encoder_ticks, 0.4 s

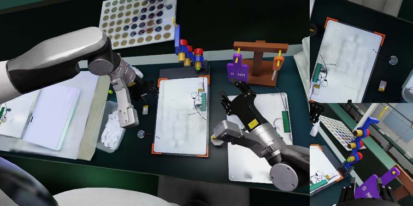R joints 75 79 -132 -122 18 -15 -45, 386 -170 165, 84 53 -11, 48 -64 60, 44. L joints -103 32 114 -97 -10 -9 -68, 376 83 137, -7 -11 -99, -35 93 -8, 40. Camera 145 -199 773, 29 36 -89, 11 -93 -34
2903,2941,545,660,2251,1882,1536,44,881,2414,3344,943,1938,1943,1277,40

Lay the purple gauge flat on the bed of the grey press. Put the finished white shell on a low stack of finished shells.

2505,2717,881,677,2353,1856,1140,44,843,2392,3406,850,2065,1876,1307,40
